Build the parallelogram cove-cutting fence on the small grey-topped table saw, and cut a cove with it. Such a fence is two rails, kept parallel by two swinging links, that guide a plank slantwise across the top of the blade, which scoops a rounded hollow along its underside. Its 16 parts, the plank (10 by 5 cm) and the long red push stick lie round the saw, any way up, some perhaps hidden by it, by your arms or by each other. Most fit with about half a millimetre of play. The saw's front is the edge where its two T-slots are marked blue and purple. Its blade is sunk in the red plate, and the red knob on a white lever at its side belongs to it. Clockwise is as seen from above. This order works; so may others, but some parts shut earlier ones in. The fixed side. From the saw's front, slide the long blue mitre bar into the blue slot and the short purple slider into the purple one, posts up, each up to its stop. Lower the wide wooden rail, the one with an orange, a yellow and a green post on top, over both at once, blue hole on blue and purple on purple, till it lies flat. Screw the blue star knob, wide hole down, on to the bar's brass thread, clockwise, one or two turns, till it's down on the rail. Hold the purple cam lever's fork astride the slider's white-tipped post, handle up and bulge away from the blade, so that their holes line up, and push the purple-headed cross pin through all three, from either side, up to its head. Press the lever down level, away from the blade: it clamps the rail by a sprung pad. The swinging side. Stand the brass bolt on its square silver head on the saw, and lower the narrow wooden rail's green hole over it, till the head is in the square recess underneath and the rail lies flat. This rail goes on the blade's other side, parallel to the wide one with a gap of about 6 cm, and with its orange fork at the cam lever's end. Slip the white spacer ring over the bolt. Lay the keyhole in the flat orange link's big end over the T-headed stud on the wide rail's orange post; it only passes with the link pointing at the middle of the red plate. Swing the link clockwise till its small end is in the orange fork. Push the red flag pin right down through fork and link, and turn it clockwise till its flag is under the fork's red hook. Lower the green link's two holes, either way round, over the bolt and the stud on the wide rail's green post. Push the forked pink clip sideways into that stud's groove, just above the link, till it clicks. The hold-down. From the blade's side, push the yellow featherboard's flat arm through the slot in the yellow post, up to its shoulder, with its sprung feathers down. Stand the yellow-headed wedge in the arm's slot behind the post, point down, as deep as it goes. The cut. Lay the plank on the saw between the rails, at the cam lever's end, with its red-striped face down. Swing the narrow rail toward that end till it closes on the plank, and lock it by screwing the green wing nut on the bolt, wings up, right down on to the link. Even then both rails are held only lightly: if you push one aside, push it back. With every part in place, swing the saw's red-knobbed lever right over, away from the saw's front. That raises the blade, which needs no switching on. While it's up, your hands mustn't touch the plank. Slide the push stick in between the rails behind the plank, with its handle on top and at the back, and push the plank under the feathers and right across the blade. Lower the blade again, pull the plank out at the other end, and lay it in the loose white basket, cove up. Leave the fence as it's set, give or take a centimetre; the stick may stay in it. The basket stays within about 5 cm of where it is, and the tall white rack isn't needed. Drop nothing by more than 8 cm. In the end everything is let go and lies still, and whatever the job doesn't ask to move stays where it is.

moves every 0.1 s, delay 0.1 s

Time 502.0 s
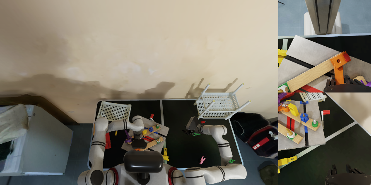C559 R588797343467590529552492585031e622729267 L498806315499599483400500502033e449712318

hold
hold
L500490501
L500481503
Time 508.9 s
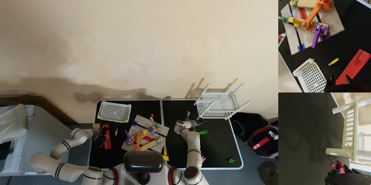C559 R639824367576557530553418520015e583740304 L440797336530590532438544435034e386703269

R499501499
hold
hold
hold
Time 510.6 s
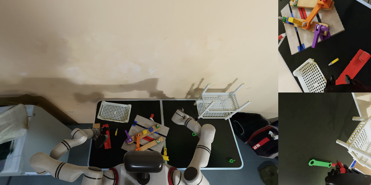C559 R616803355561579510558448563015e596717310 L440797336530590533438544435034e386703269

R469487488490496504490
R468488488491496504490
R467489488491497505490
R467489487491497505490
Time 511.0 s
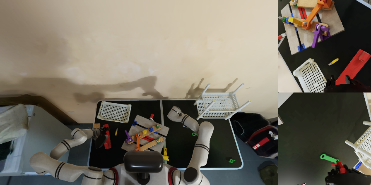C559 R604798350556583501557460572015e592714313 L440797336530590533438544435034e386703269

R467489487492497505490
R466490487493496505490
R466490487493496504490
R467490487493497504490
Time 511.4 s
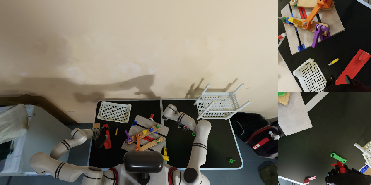C559 R591794344551586494556473578015e587712315 L440797336530590533438544435034e386703269

R467491487494497505490
R467491487494497505490
R467491486495496504490
R466491487496496504490
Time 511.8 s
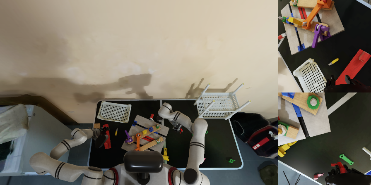C559 R579791338546588488554483582015e581710317 L440797336530590533438544435034e386703269

R466492486495496505490e485489505
R466492487496497505490e485487505
R466491488497497505490
R467492488498496504490
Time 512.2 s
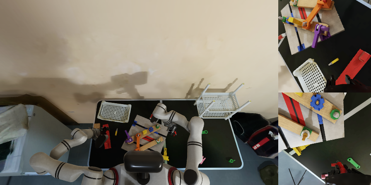C559 R566787333541590485552491585015e576707319 L440797336530590533438544435034e386703269

R467492486498496504490
R467493486498496505490
R467493486499496505490e486489502
R467493486499496505490e485487502
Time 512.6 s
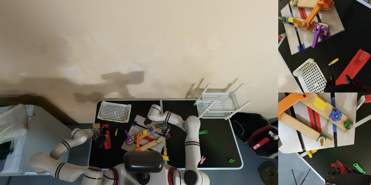C559 R553784327536592484548496588015e570706320 L440797336530590533438544435034e386703269

R465493487500496505490
R466494487501496505490
R465495486500495505490
R466495487501495505490
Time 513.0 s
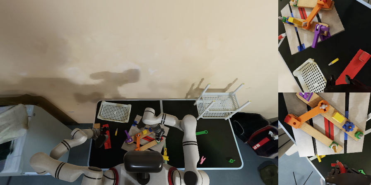C559 R540782321531594486544499590015e564703320 L440797336530590533438544435034e386703269

R465495486502495505490
R465495485502495505490e483491499
R465496486502494506490e482491498
R466497486503494506490
